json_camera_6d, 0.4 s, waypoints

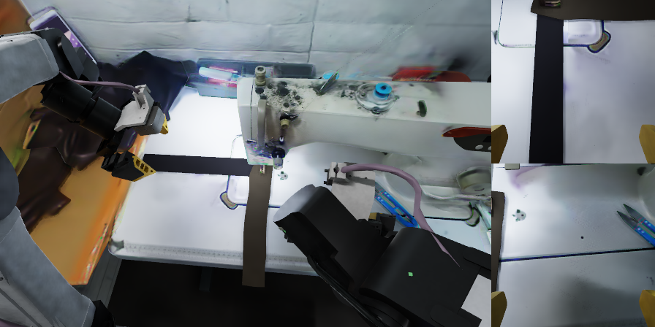R 142 85 461, 16 -17 97, 98 11 -14, 93. L -174 -28 553, 66 45 60, -10 84 -53, 93. Camera 567, -4 -52 -85
{"right": {"position": [0.142, 0.085, 0.461], "rotation": [0.085, -0.979, -0.185, 0.984, 0.112, -0.142], "gripper": 0.093}, "left": {"position": [-0.174, -0.028, 0.553], "rotation": [0.749, -0.289, -0.597, -0.097, 0.842, -0.530], "gripper": 0.093}}

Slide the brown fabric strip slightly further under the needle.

{"right": {"position": [0.142, 0.085, 0.461], "rotation": [0.085, -0.979, -0.184, 0.984, 0.112, -0.141], "gripper": 0.094}, "left": {"position": [-0.172, -0.032, 0.549], "rotation": [0.739, -0.288, -0.609, -0.093, 0.852, -0.516], "gripper": 0.094}}
